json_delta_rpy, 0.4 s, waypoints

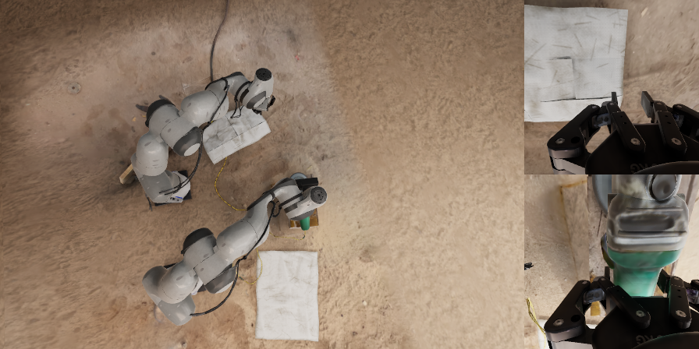R 654 -4 135, -2 -1 -100, 99 -11 -2, 65. L 571 543 134, 0 -1 -100, 94 34 0, 39. Camera 431 -49 1406, 4 18 -98, 98 -22 0

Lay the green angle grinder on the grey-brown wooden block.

{"right": {"position": {"x": 3.9, "y": 1.6, "z": 1.1}, "rotation": {"roll": 0.3, "pitch": -0.7, "yaw": 0.0}, "grip": 1.00}, "left": {"position": {"x": -0.1, "y": 0.0, "z": 0.1}, "rotation": {"roll": 0.0, "pitch": -0.1, "yaw": 0.0}, "grip": 0.43}}
